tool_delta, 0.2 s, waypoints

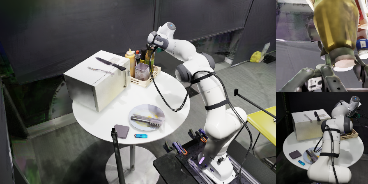R 102 762 1534, -37 75 54, -83 -1 -55, 36. Camera 1031, 0 63 78, 100 0 0

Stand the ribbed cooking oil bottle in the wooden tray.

R513497513502498501464
